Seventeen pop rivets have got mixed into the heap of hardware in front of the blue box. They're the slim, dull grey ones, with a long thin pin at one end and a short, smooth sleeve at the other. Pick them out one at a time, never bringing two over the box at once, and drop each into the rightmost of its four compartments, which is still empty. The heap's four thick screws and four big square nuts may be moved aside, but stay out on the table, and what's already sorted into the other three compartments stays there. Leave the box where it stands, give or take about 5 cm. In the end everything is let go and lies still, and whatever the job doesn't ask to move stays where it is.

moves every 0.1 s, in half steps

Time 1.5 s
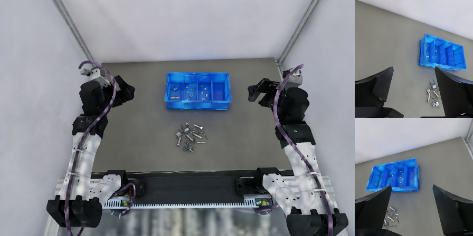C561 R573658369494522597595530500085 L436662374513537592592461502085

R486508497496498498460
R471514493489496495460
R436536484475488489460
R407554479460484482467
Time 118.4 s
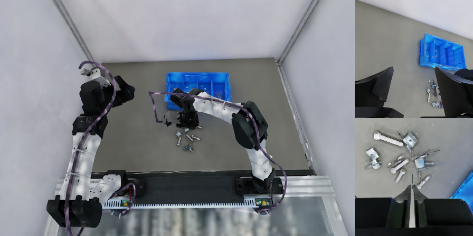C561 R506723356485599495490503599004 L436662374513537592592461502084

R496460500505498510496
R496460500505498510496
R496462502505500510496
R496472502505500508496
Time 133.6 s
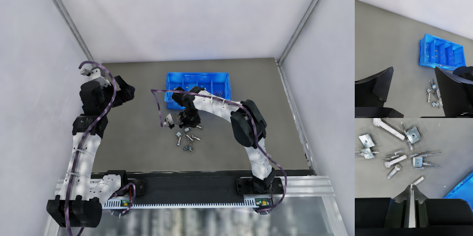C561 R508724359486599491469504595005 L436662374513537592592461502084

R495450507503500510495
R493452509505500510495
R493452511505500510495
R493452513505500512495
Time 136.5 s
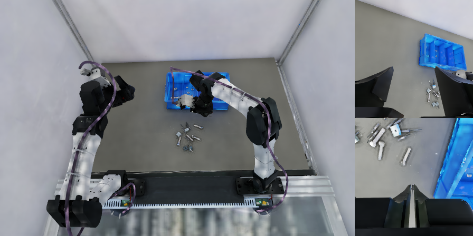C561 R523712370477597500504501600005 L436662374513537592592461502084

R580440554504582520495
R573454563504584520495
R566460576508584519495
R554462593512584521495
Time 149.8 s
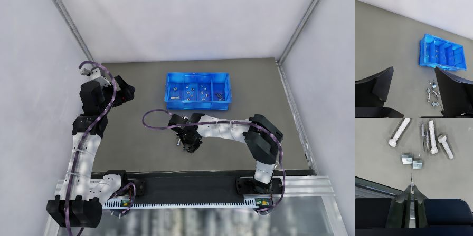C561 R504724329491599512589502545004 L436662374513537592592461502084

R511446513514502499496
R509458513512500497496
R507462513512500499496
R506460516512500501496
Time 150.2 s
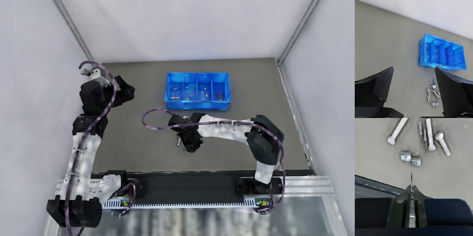C561 R505722329493599513589501545004 L436662374513537592592461502084

R506462516512500501496
R504460516512500501496
R503464514510500501496
R501474510506500501496
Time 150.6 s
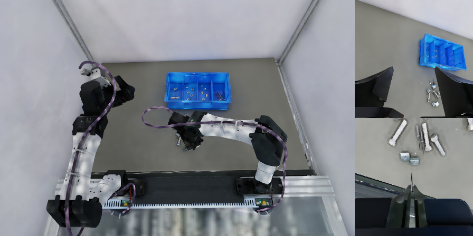C561 R505719330492598516589500545004 L436662374513537592592461502084

R504492504
R506504499
R504506498
R500506500
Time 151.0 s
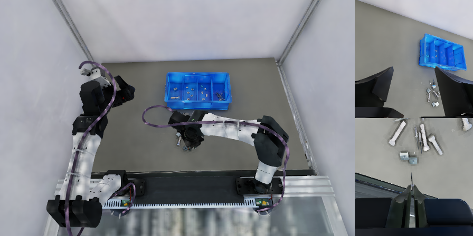C561 R506717330492598518589499545004 L436662374513537592592461502084

R500506500
R500506500
R500506500
R500506500
R500506500
R500506500
R500506500
R500506500
R500506500
R500506500
R500506500
R498506500
R500504500
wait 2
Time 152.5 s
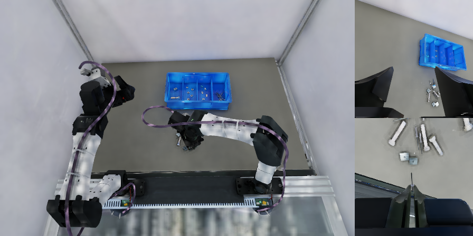C561 R506717330492598518589499545004 L436662374513537592592461502084

hold
R509496511502502500496
R520492522502504500496
R546482556506514501496
R569472583508522503496
R585462606513528505496
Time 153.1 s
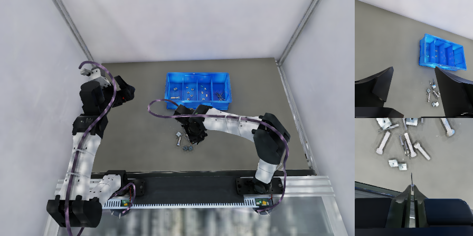C561 R512717339495598518593498537004 L436662374513537592592461502084

R590450615517530508496
R586448618521528508496
R585450620521528506496
R577452627522528504496
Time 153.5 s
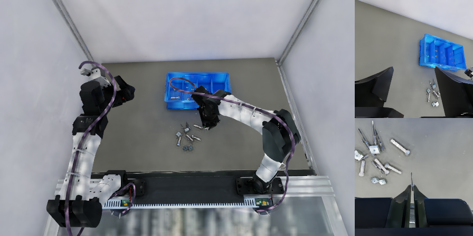C561 R525714354496597523598499522004 L436662374513537592592461502084

R572448635524530504496
R567454644526530503496
R567468646524532500496
R563482648522532498496
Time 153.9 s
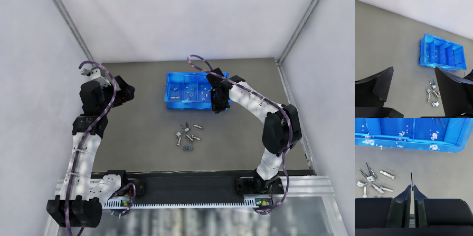C561 R538709376499595533600500502004 L436662374513537592592461502084

R558482653522532496496
R548488656524534496496
R542494659524534496496
R531522627520528496496
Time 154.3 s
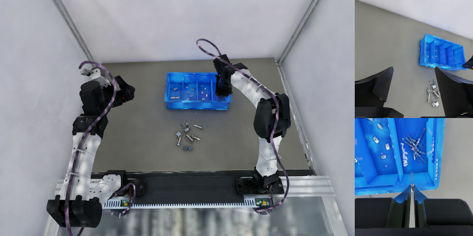C561 R546711399506592539599499487004 L436662374513537592592461502084

R520548598516522496496
R512550557512514497496
R504536538512510499496
R501512528512506499496
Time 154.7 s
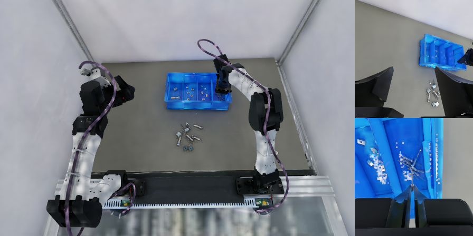C561 R548720406509591540598499482004 L436662374513537592592461502084

R502500520512506499496
R504496516510506497496
R505496512508506497496
R505496508506506497496
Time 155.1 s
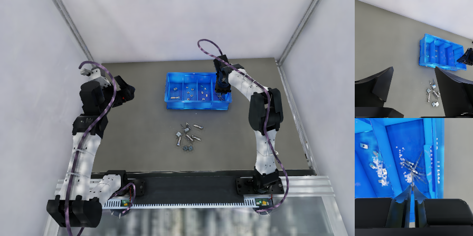C561 R547720408508590542598499481004 L436662374513537592592461502084

R505496508506506497496
R505496506504506498496
R502496504
R500496502
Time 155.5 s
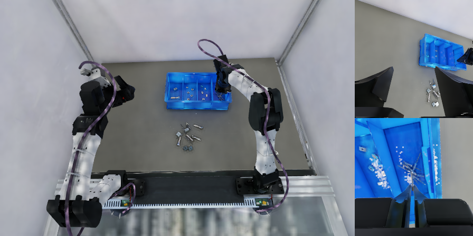C561 R548720408511589543598499479004 L436662374513537592592461502084

R498496502
hold
R498496500
R498496500
R498496500
R498496500
R498496500
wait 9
R498498500500498500514
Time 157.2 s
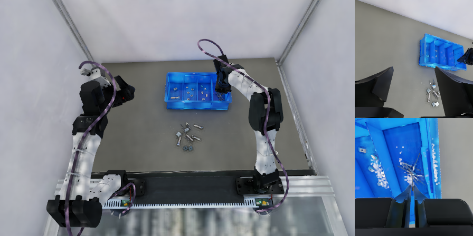C561 R548720409511589544598498478004 L436662374513537592592461502084

R498498500500498500510
R498498500500500500509
hold
hold
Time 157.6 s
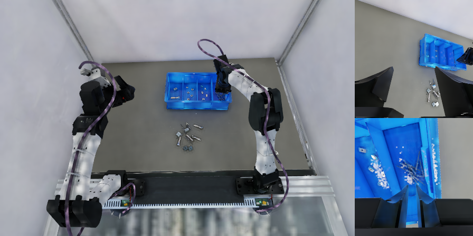C561 R548720409511589544598498478014 L436662374513537592592461502084

hold
R498482498
R498466498
R480430478494508503500
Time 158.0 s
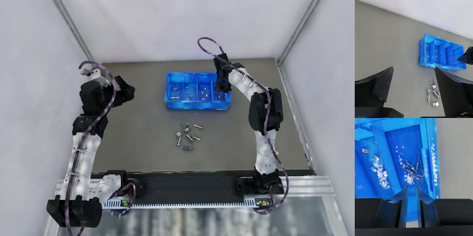C561 R548717409511589544598499478014 L436662374513537592592461502084

R463404457490518503500
R431424419482530506500
R410460383474540505500
R403510355466548505500
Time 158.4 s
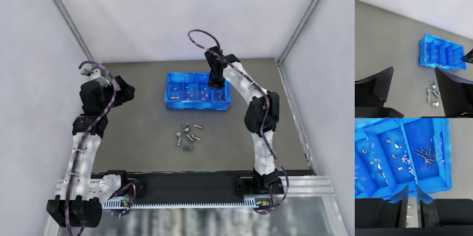C561 R535704402510591540595503470014 L436662374513537592592461502084

R406528347467554507500
R411534360473560511500
R416542366475562513500
R418552368475564515500
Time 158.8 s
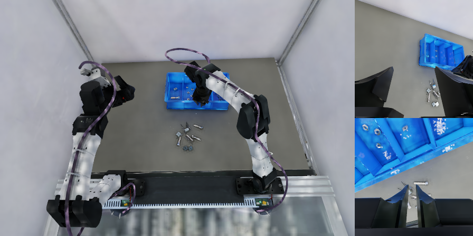C561 R517710382512596526587502451014 L436662374513537592592461502084

R412554370476562517500
R411560376476562519500
R410568383476560519500
R430564407479550514500
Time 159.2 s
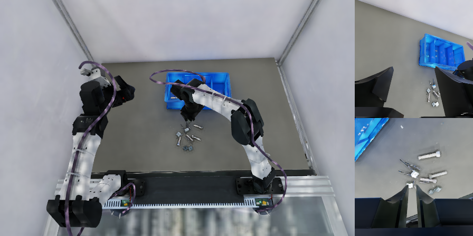C561 R504717365510598515575502434014 L436662374513537592592461502084

R447558431485540510500
R474542462490528505500
R496536478492520501500
R509532487492512497500
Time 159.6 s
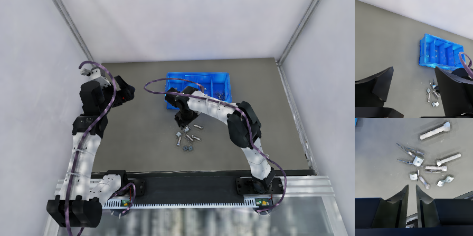C561 R496721358505599511566505425014 L436662374513537592592461502084

R513530487491508495500
R515526486491506495500
R515526486491506493500
R515524486491504493500
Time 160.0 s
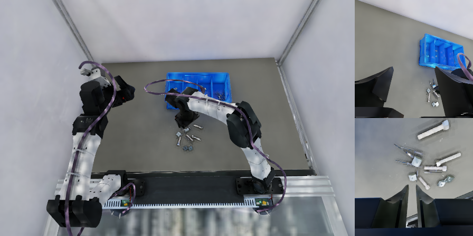C561 R496722358505599510564505423014 L436662374513537592592461502084

R511518491493504495500
R511516493495502494500
R510510495
R508504497
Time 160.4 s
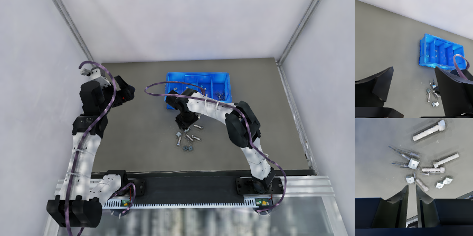C561 R497724357507599508563502422014 L436662374513537592592461502084

R506500499
R504498500
R504498500
hold
hold
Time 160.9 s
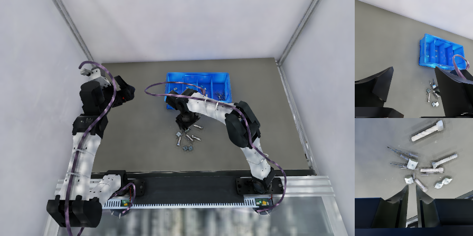C561 R497725356508599507563501422014 L436662374513537592592461502084

hold
R500510504
R498520504500498502500
R496532504
R493540507
R489534509504496504500
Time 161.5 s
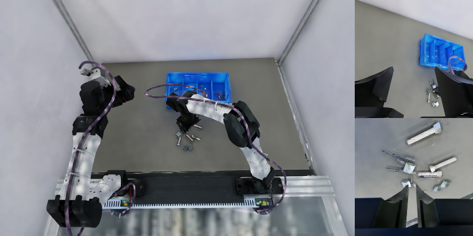C561 R498729355509599506563499422014 L436662374513537592592461502084

R487524509505496506500
R487512511505496506500
R487504511505496506500
R489502509505496506500
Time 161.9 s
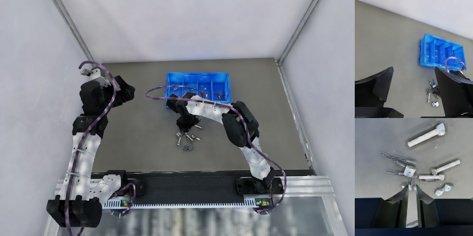C561 R498730356509599506563500422014 L436662374513537592592461502084

R491502509502496504500
R491502509502496504500
R493502507
R492500505
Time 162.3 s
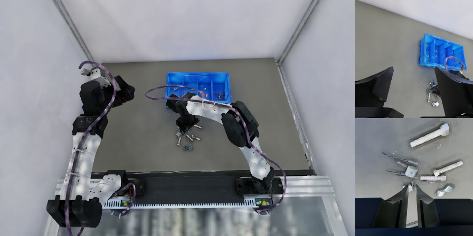C561 R497731356508599507564501423014 L436662374513537592592461502084

R494500505
R496498502
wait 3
R502508500
R504516498498502496500
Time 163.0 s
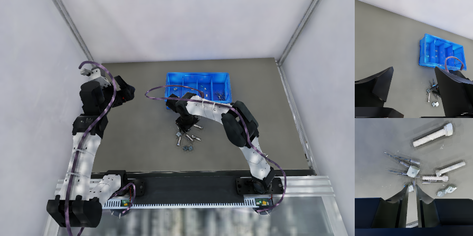C561 R497731357507599508564502423014 L436662374513537592592461502084

R504520496
R505524493495502494500
R505520493495500494500
R504514496
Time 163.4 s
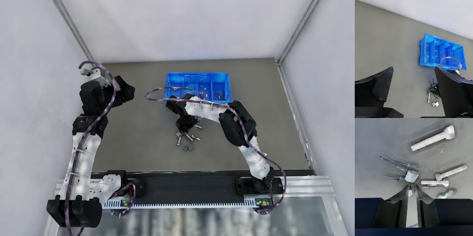C561 R497735356509599506564499423014 L436662374513537592592461502084

R504508496
hold
hold
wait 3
R502502498500502498486
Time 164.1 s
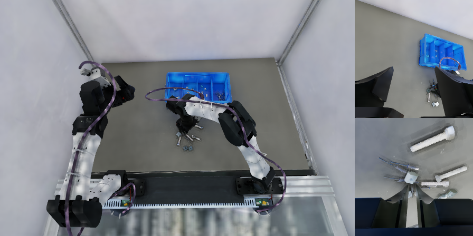C561 R497735356510599506564498423014 L436662374513537592592461502084

R502502498500502498486
R502502500500502500492
hold
hold
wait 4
